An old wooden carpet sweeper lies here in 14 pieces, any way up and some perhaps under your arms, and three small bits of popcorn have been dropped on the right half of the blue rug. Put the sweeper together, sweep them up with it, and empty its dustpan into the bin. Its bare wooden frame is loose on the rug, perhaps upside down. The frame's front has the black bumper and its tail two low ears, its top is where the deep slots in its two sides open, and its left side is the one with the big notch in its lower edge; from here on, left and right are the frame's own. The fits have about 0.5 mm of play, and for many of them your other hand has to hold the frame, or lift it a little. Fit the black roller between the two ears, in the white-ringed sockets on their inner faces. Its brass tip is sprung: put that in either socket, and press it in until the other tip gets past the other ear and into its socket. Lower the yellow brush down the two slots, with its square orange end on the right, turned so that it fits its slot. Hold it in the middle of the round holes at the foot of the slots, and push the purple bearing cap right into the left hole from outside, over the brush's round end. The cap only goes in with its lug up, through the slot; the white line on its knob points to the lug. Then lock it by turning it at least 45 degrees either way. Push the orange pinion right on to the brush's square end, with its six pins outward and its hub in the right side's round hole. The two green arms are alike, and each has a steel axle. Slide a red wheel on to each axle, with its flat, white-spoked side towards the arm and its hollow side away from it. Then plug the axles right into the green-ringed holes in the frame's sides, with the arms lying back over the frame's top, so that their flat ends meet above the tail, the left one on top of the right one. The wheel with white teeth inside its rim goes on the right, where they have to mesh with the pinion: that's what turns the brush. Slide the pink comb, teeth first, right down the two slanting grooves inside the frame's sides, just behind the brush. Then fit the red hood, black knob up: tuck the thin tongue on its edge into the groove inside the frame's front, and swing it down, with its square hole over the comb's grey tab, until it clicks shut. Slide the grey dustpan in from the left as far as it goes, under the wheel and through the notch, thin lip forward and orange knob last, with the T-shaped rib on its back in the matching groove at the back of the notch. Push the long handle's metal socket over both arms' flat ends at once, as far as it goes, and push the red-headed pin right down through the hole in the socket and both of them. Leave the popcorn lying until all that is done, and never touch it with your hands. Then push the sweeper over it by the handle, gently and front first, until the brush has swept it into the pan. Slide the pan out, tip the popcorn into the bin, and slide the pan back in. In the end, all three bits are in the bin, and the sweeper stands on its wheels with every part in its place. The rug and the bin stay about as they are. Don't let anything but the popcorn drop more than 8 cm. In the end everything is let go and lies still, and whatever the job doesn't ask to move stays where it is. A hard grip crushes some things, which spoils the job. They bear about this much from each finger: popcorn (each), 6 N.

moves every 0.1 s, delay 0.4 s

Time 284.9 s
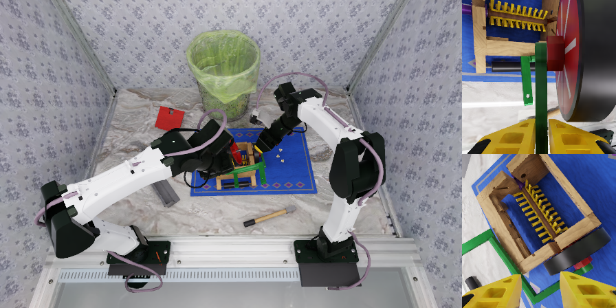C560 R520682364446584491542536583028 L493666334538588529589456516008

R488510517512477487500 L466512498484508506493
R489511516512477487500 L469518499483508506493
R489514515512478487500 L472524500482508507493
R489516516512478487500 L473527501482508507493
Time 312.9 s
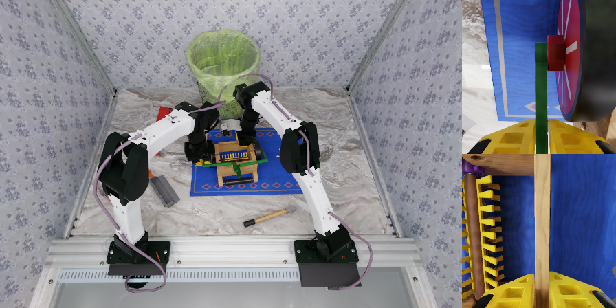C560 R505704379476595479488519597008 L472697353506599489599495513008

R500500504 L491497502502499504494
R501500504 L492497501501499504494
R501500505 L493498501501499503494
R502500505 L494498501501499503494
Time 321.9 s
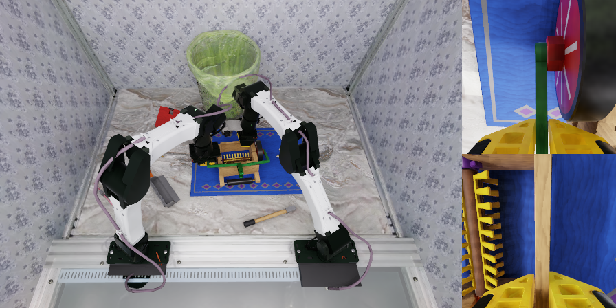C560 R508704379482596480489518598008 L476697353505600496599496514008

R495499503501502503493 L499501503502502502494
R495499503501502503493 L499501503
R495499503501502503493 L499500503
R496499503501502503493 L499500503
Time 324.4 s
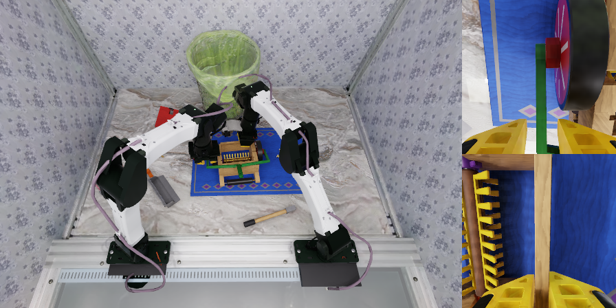C560 R508704379482596480489519598008 L475695353502600501599498512021

R492499498506500503493 L497465501499499499500
R492497499508500503493 L483462498498502500500
R493497499508499503493 L468468491496506501500
R493499499506499502493 L463478487495507502500
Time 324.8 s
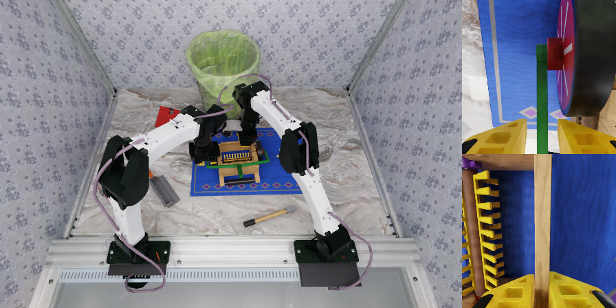C560 R508704379482596480489518598008 L475696353501600500599499512021

R494498498507499502493 L460479486496508501500
R494498498508499502493 L460483483497510500500
R495498498510499502493 L457487482496512500506
R495498498510498501493 L456489483496513500506
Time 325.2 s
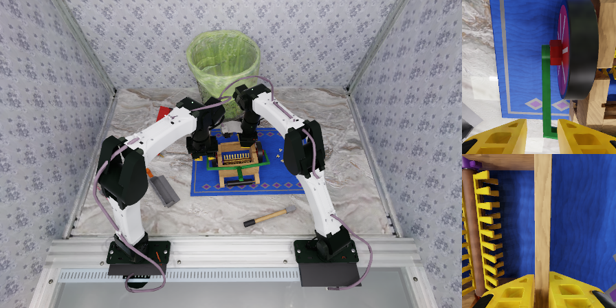C560 R508704378481597486489512599008 L472689354501600498600499509021

R495498499507498501524 L457490484497513500505
R494498500505498501524 L457491483497514500500
R489496500504497504519 L457492483497514500500
R480490500502497509500 L457492484498514500500
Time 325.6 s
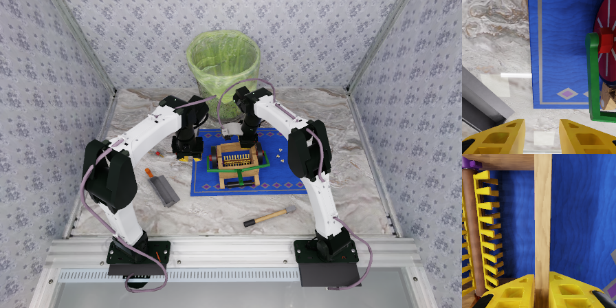C560 R508704377480598492490506599008 L460687352499600494600501501025

R478487501502497511500 L457493484498514501500
R477485502502497513500 L457493484498514501500
R479480502502497513500 L456493485498514502505
R480476503502497513500 L454494484498514503505
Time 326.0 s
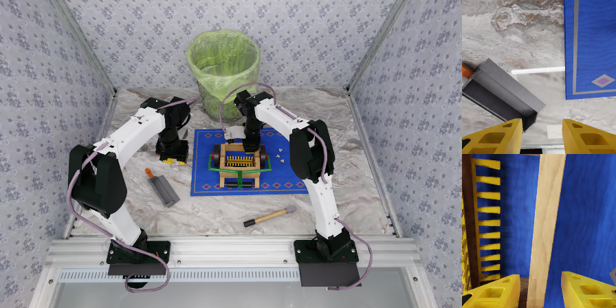C560 R513707377490599497492503600031 L448688349498600491600501491028

R484462503502497513500 L454495483498515503505
R486447503502497513500 L454495483498515503500
R488441500499502514500 L455496484498515503500
R487441495496507516500 L455496485498515503500
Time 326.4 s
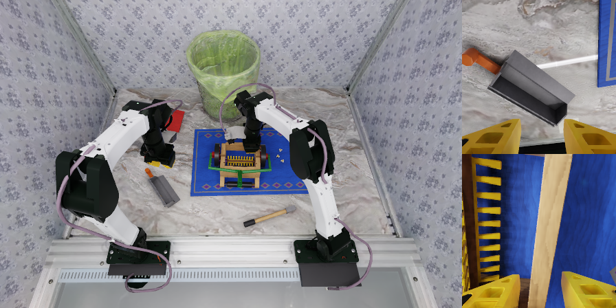C560 R513707377491600497492502600031 L436688346498599488598500481031

R483449488493513517500 L456497485498516504500
R479453483490518519500 L456497486498516504500
R477455481489522520500 L456498487499516504500
R473455481489524523500 L456498488499515503500
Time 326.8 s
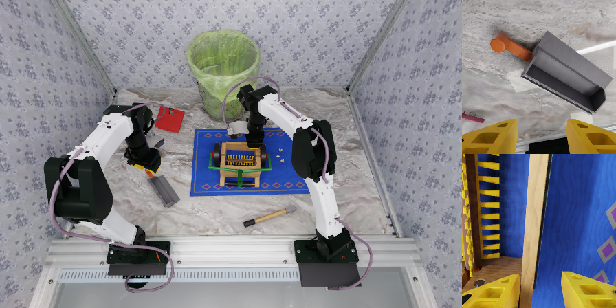C560 R517701380493600497494502600031 L423690343496599485596499470034

R471453482489525524500 L456499489500515503500
R469451482490526525500 L456499491501515504500
R470449482490526525500 L456500491501516504500
R471447482490527525500 L456500491500516504500
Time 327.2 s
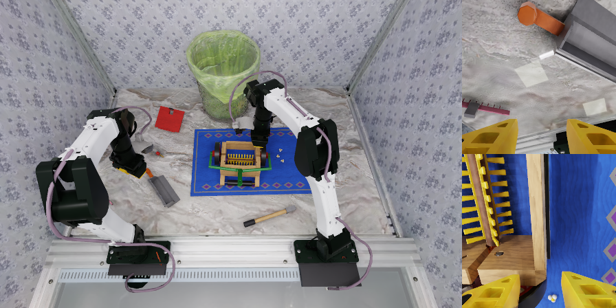C560 R522697377494599490512511599031 L410691339493598481591498460034

R471447482492525524500 L454503491500516505500
R470449482493522524500 L453506491499516505500
R469451482494520524500 L452509490498516505500
R466454485496514524500 L463507493498513504500
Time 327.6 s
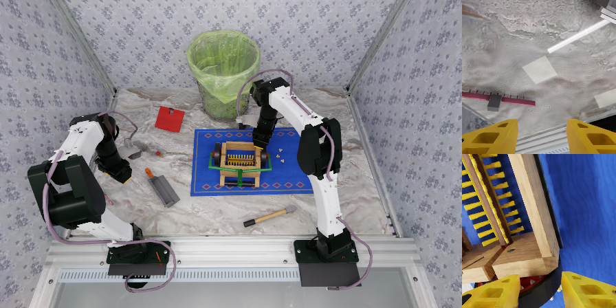C560 R524696375488598482536521591031 L398693335491597480586498450034

R468453486495517524500 L471512495498511503500
R469452486495520524500 L478517495498510503500
R471451484493524524500 L483520495498507502500
R471450484493526525500 L486520495499504502500
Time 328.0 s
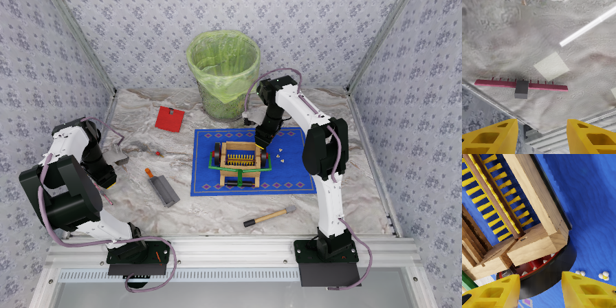C560 R527693372482596478554528579031 L385695333487597481580499440034

R470450486493527525500 L489513498500502503500
R470452488494528525500 L491506498500501503500
R469453492495528525500 L492502499
R469454494496528526500 L493500497
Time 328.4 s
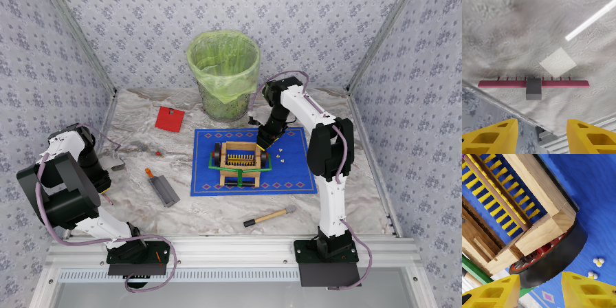C560 R529692368477594474568535565031 L380701331485597480575498434034

R468455496497528526500 L494500496
R468456497497528526500 L495500496
R468456498498528525500 L496500496
R469456500498528525500 L497500497
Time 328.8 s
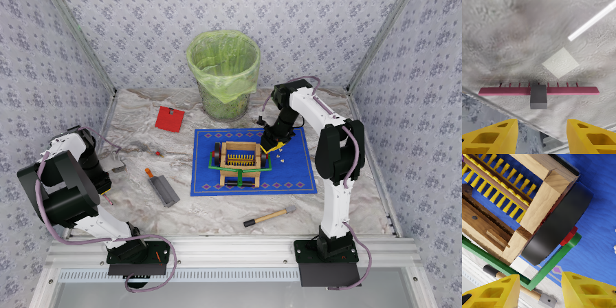C560 R532690363468590471582541540031 L379703332484597481574499433034

R470457501498528525500 L499500498
R471458502499528525500
R471459502499528525500
R471459502499528525500
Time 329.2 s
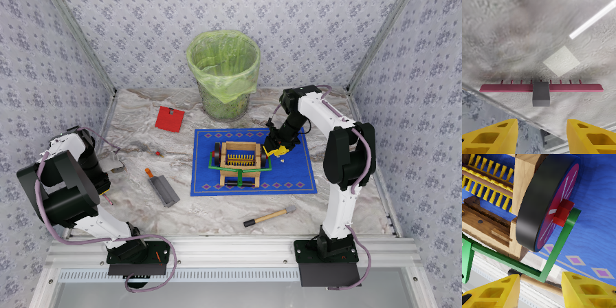C560 R534690359460587472588545512031 L378703331483597481574500433034

R471459504500528525500
R472460505500527525500
R473461506500527525500
R474461507500526525500
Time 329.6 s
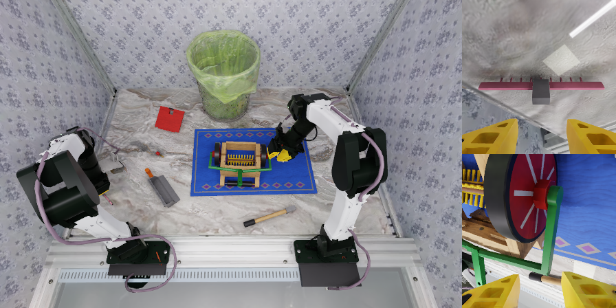C560 R536691355452584476587545483031 L378703331482596480574500433034

R475462507500526524500
R475462507501526524500
R476462507501526524500
R476463507501525524500
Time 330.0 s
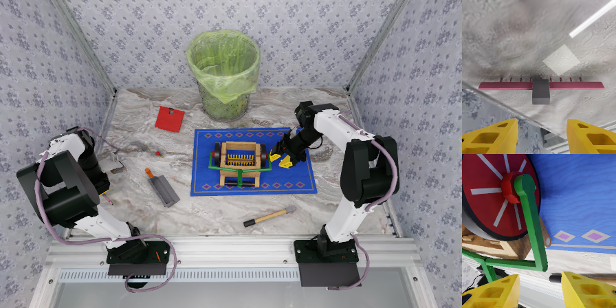C560 R537693352445582483578543455031 L378703331482596480574500433034

R477463509502525524500
R477464509502524524500
R478465509502523524500
R478465510502522524500
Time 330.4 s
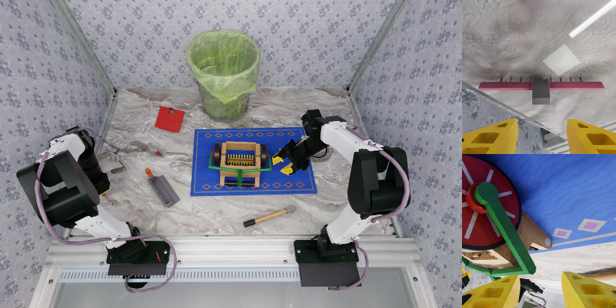C560 R540695348441580492561538431031 L378703331482596480574500433034

R472466512505516523500
R466466513508510522500
R464464514510504522500
R463463515512500521500
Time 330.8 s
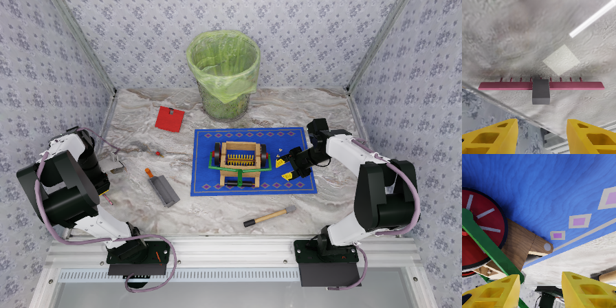C560 R542698346440580502538531413031 L378703331482596480574500433034

R462463514513496520500
R462463513513495520500
R463465512513494519500
R464466510512494519500
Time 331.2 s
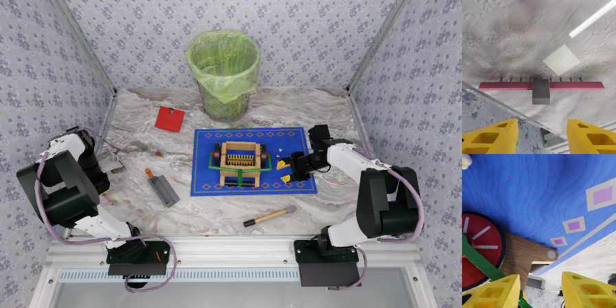C560 R542701345439579508522527406031 L378703331482596480574500433034

R466466509512493518500
R468465508511493518500
R469464508511493518500
R470464507511493518500
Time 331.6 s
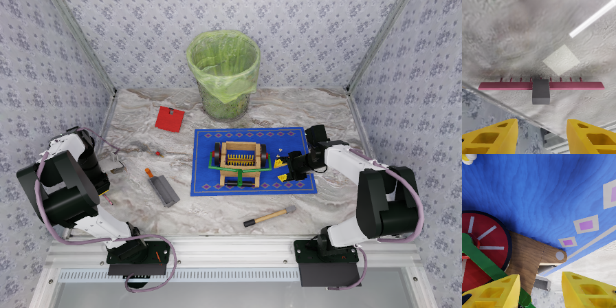C560 R539701347438578511519528406031 L378703331482596480574500433034

R470465507511492518500
R470465506511492517500
R472465505510492517500
R476467504508494517500
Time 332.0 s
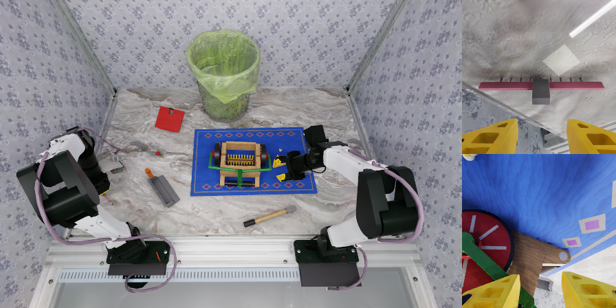C560 R538702347438577512518529406031 L378703331482596480574500433034

R481472502505495515500
R484479500502495513500
R487485498500496510500
R490488498500496508500
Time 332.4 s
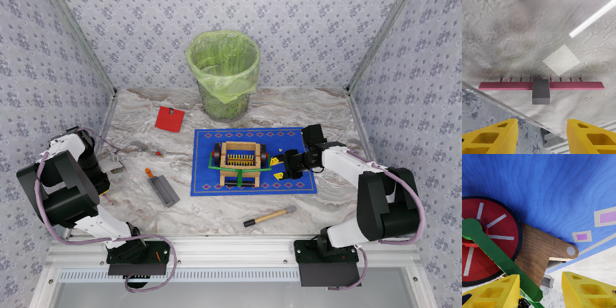C560 R535699349435575515520535409031 L378703331482596480574500433034

R493491499500497506500
R496494500500498504500
R498497499
hold
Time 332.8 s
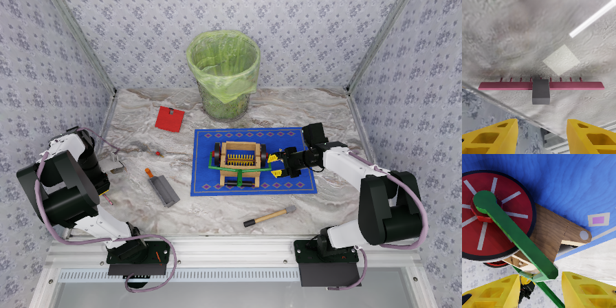C560 R532695349429569515519540410031 L378703331482596480574500433034

R501502499
R501502500
R501502500
R501502500
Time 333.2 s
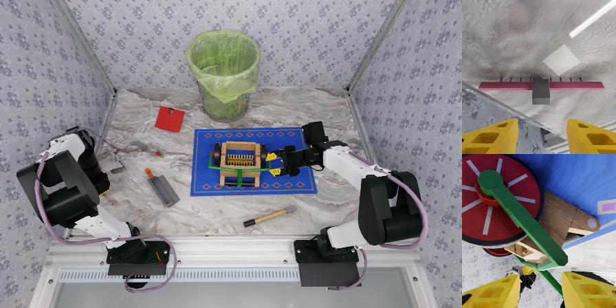C560 R531692349426565514519541411031 L378703331482596480574500433034

R501503499
R502503499
R501503499
R501503499
R499505496499506498500 L499507500
R498507493499511498500 L499513499
R497509492499514497500 L498517500
R499507495500513497500 L497514504
R499507503501511498500 L495513506
R498508506501509498500 L494511506
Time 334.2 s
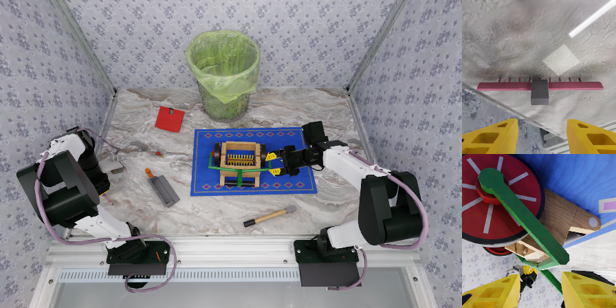C560 R530693349426565515518541410031 L378704330483596480574499433035

R497510505501507498500 L495512504
R497511504501506498500 L495513503
R498512504501506498500 L495512503
R498513504500505498500 L494511504
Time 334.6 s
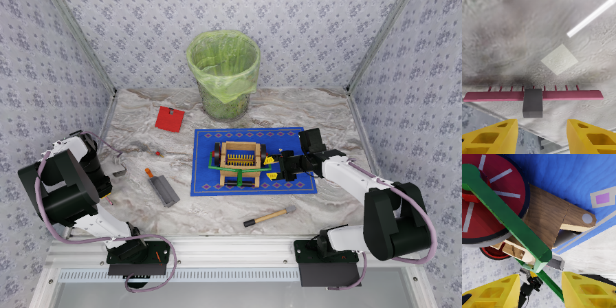C560 R528694346428566519512539409031 L378707329483596479574498433035

R499512503500504498495 L494508504
R501511502499504498495 L495506504
R502510501499504498500 L496505503
R503510501499504498500 L496504503
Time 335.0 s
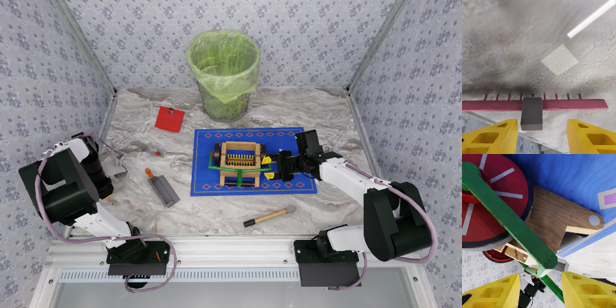C560 R526695347429566522509540409031 L378710329483596479574499433035

R503510500499503498500 L496504503
R503510500499503498500 L496504503
R502509499499503499493 L497504502501501500492
R501506500500502499493 L497502502501501500492
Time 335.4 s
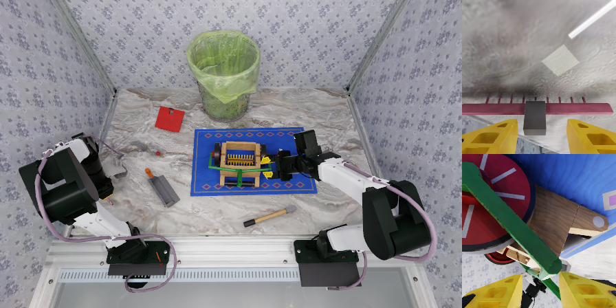C560 R526695348429566523509540409027 L378710330483596480574499433035

R501502501 L499501501500501500495
hold
hold
hold
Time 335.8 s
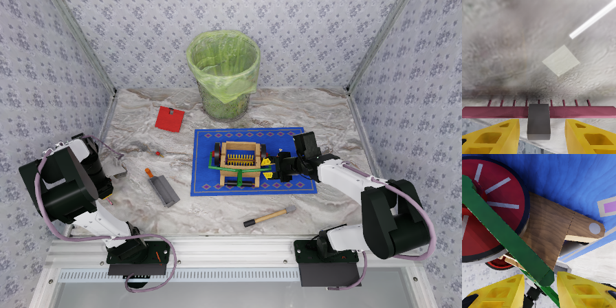C560 R526697347430567524507539408022 L377711330482596480574500433030

R500500500500500500480 L500499501500500500473
R500500499500500500480 L500499501500500500473
R500500500500500500491 L500499501500500500487
R500500499499499501491 L500499500500500500486
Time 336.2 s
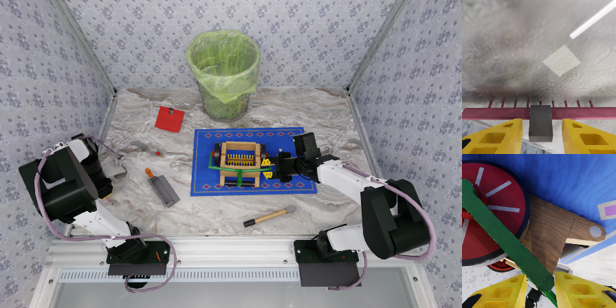C560 R526697348430568525507540409020 L377712330482596480574500433027

R500500499499499501491 L500499501500500500486
hold
R499500498
R499500498
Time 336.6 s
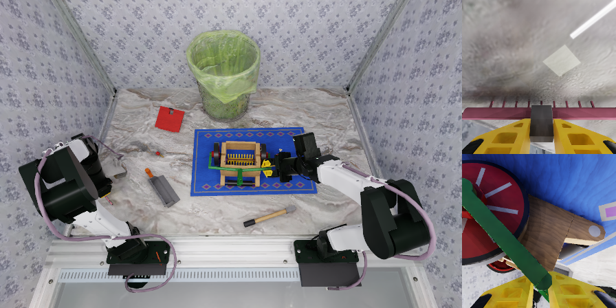C560 R527698348431568525506540409010 L377712330482596480574500433015

R499500498
R499500498
R498500498
R498500498
R498500498
R499499498
R499499498
R499499498
R499499498
R499500498
R499499498 L502485500
L503471501
L515459502502499499490
L528454501504497499490
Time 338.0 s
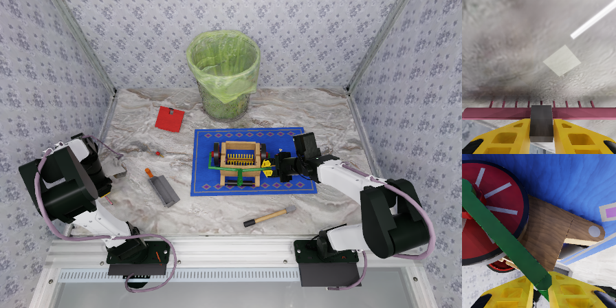C560 R527698348430567525507541409010 L377711330482596480574500433015

L539459499505496498490
L544468500505494496490
L544478499505491495490
L543481499505490496490
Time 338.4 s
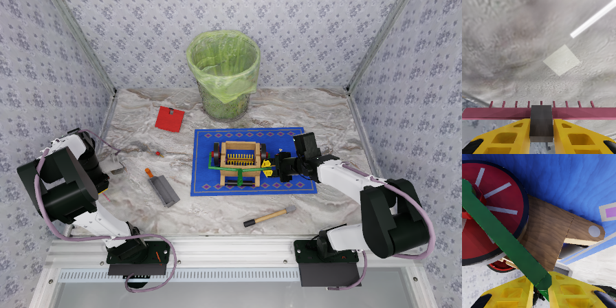C560 R527698348430567525507540409010 L377705332482596480574500433015

L543481501507490496490
L544481502508489496490
L544483502508489496490
L544484503508488496490
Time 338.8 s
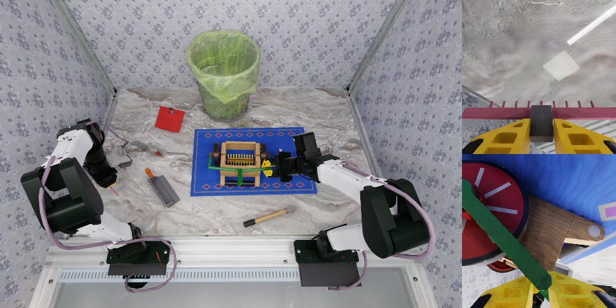C560 R527698348430567525507540409010 L389696334484597484575501434015

L543484503508488496490
L543484503508488496490
L543484504508488496490
L543484504509488495490
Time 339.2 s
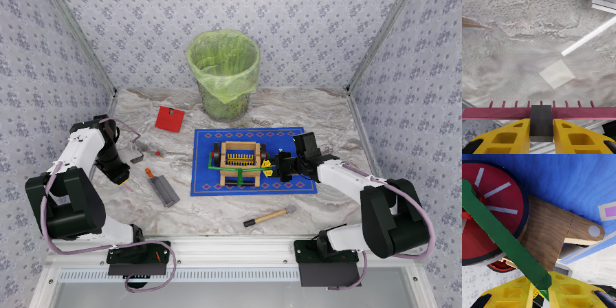C560 R527698348430567525507540409010 L401692335487598488579503439015

L543485504509488495490
L542485504509487495490
L542485505509488495490
L542486506509487495490
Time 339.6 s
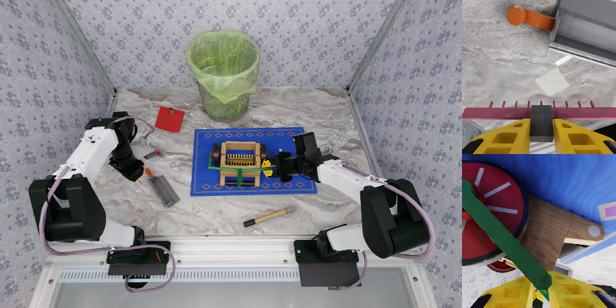C560 R527698348430567524507540409010 L414690337489599492583505444015

L542486506509487495490
L542487506509487494490
L542488507509488494490
L543489508509488494490
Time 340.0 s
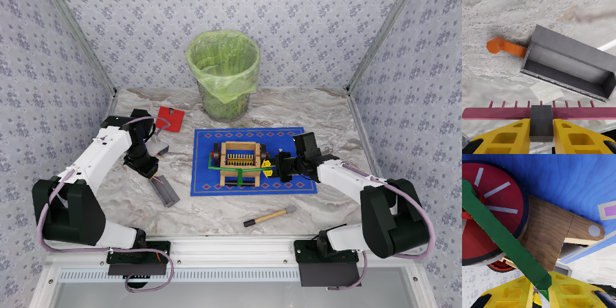C560 R527698348430567524507540409010 L427687339492600498586506450015

L544490510509488494490
L544493512509488494490
L544495513509487494490
L544495515510488494490
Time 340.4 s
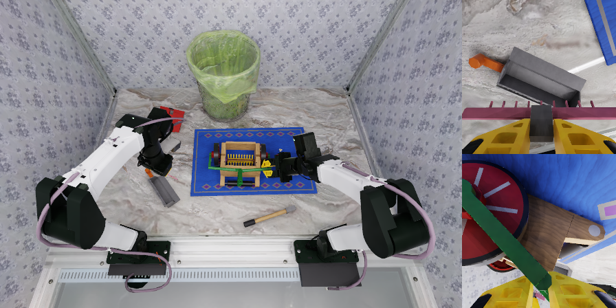C560 R527698348430567524507540409010 L439684340494600503590507457015

L545494517511488494490
L545494518512488494490
L544494518512488495490
L543494519512488495490
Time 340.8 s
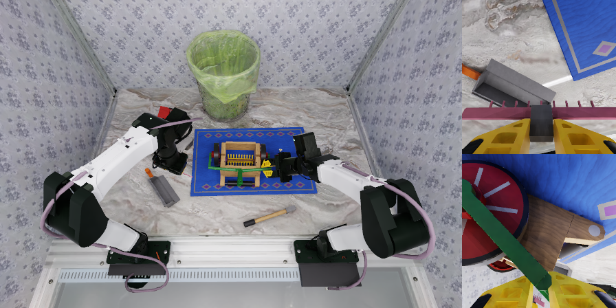C560 R527698348430567524507540409010 L451683340496600507593506463015

L545494520513487495490
L547494521514487495490
L549495520514487495490
L540495519513489495490
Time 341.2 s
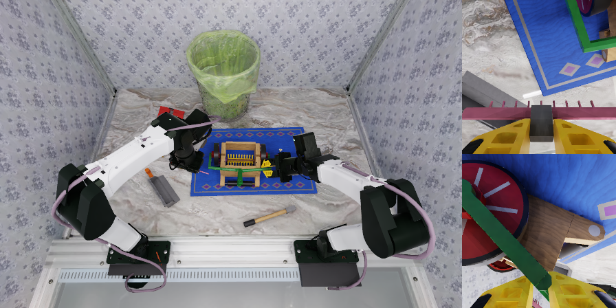C560 R527698348430567524507540409010 L465682342499599511595505470015

L539496519512489495490
L541496519513488495490
L548497520514488494490
L540498517512490495490
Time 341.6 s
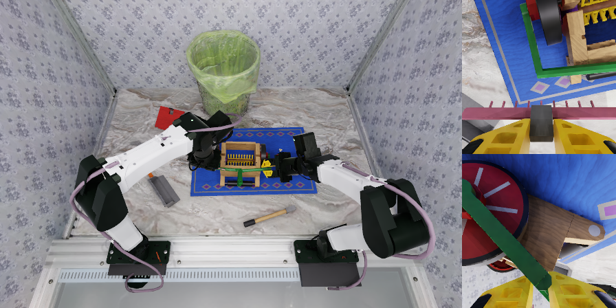C560 R527698348430567524507540409010 L478682344499598518597505478015

L539501517512490495490
L537503518512490495490
L537505518512491495490
L532508515511492495490
